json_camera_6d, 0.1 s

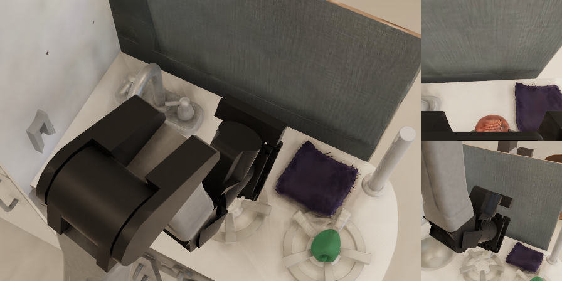R 56 35 965, 39 -39 83, 87 45 -20, 35. Camera 971, 0 -42 -91
{"arm": {"position": [0.056, 0.035, 0.965], "rotation": [0.302, -0.803, -0.514, 0.869, 0.453, -0.197], "gripper": 0.035}}

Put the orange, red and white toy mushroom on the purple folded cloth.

{"arm": {"position": [0.094, 0.030, 0.965], "rotation": [0.291, -0.803, -0.520, 0.871, 0.447, -0.203], "gripper": 0.024}}
